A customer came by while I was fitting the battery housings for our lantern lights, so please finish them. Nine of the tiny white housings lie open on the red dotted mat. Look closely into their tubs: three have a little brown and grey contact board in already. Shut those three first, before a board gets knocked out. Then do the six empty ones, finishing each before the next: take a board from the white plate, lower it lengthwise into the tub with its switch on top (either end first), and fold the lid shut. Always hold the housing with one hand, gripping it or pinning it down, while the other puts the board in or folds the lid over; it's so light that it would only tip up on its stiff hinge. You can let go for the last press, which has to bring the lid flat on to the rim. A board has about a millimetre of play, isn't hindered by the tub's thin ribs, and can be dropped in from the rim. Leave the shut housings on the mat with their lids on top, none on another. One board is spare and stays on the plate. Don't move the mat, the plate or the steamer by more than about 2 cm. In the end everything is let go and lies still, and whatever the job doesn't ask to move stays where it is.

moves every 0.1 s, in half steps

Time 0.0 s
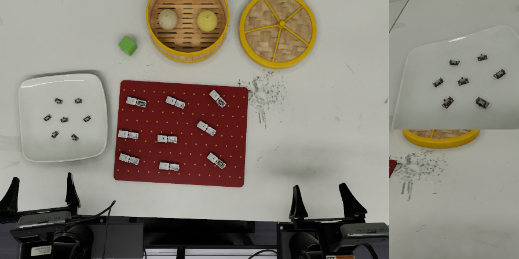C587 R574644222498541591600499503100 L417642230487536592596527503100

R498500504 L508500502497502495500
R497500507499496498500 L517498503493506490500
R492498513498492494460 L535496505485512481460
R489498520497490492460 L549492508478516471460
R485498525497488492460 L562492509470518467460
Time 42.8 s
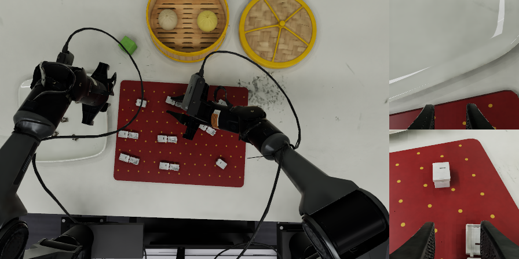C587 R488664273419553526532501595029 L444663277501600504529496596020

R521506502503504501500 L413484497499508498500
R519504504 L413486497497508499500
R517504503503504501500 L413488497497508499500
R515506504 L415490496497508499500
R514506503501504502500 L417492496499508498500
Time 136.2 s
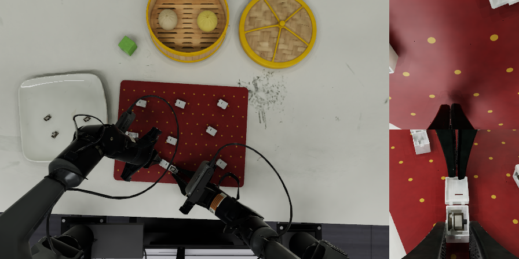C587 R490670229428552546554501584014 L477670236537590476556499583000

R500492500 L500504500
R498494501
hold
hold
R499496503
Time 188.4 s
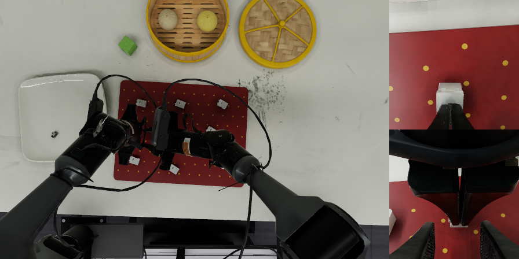C587 R469665252416552512515501599030 L462669253500600500515500599000

L500504500
L500504500
R503496501 L501494502503502498500
R506492501 L502484503505502497500
R513486498 L504464509513502494500
R518480498 L507442514519500489500
R528476495500500500530 L500444510516500491500
R536476492500500500530 L491458504508500494500
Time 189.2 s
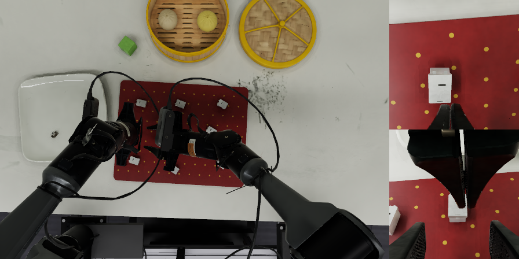C587 R473661252416552512515501599050 L463663255504600508515492599000

R540478492500500500517 L462466487500500500540
R540482492 L443466476495500503540
R533486495 L440468473493500505540
R528488495 L447472473492500503529
R523490494 L455474477492500503516
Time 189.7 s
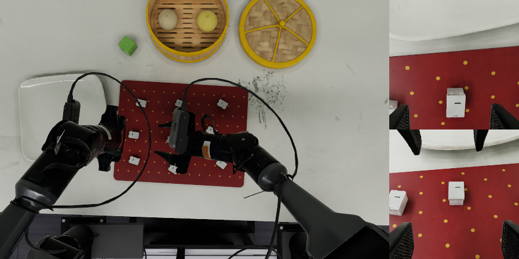C587 R480657250416552513515501599059 L454658252502600506515494599057

R518492495 L461476478494500502506
R515494497 L468480481494500502500
R512496497 L471482483
R511496498 L478484486
R508496497 L479486488496500501500
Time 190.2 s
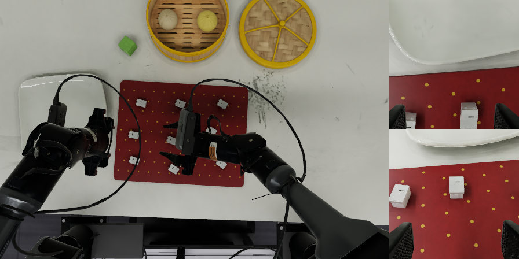C587 R483656250416552513515501599059 L448655249501600503515497599060

R508496497 L482486488
R508496497 L482486488
R509498499 L483484490
R504498499 L489488491
L493490493
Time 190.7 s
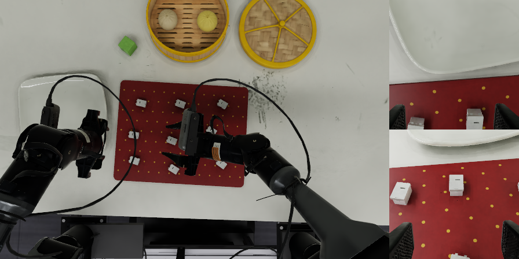C587 R485655250416552513515501599059 L445654248500600502515498599060

L497492492
L498492494
L498492494
L498492494
L498494497
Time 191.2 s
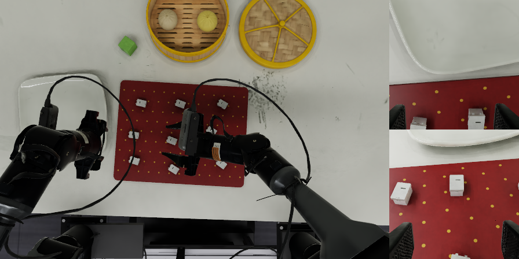C587 R485655250416552512515501599059 L445653248500600502515498599060

L501496497
L502498499
hold
hold
hold
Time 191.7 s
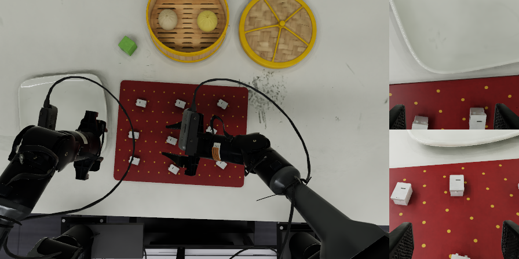C587 R485655250416552512515501599059 L445653248500600502515498599060

hold
hold
hold
hold
hold
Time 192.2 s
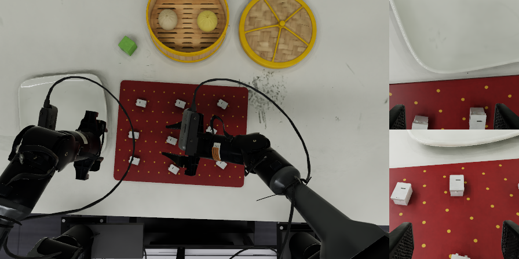C587 R485655250416552512515501599059 L445653248500600502515498599060

hold
hold
hold
hold
hold
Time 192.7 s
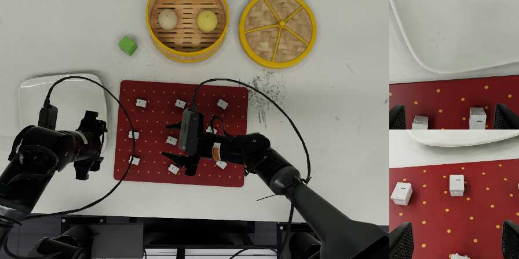C587 R485655250416552512515501599059 L445653248500600502515498599060

done
